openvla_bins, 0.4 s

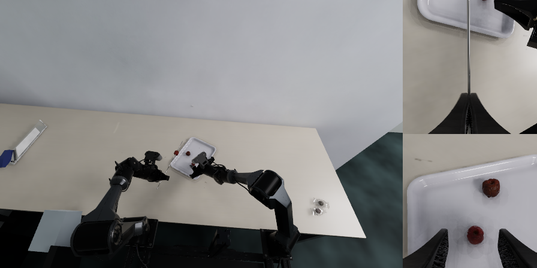R -34 169 966, -56 -10 82, 73 -53 44, 47. L -187 208 825, 40 38 84, 89 8 -46, 1. Camera 919, 1 -62 -79

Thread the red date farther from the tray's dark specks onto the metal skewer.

123 130 140 128 128 128 114 128 128 128 128 128 128 0
